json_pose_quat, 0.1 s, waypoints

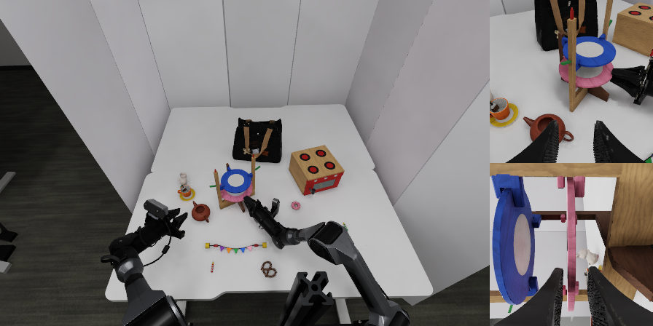R 467 83 91, 80 60 -1, -1 -1 -100, 19. L 303 305 255, 77 -46 -44, -51 -86 -1, 26. Camera -129 78 961, 68 1 -73, 0 -100 -2
{"right": {"position": [0.467, 0.083, 0.091], "rotation": [0.627, -0.638, 0.317, -0.315], "gripper": 0.019}, "left": {"position": [0.303, 0.305, 0.255], "rotation": [0.139, 0.817, -0.228, 0.510], "gripper": 0.026}}

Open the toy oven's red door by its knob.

{"right": {"position": [0.441, 0.063, 0.092], "rotation": [0.632, -0.632, 0.314, -0.319], "gripper": 0.020}, "left": {"rotation": [0.141, 0.819, -0.229, 0.507], "gripper": 0.027}}
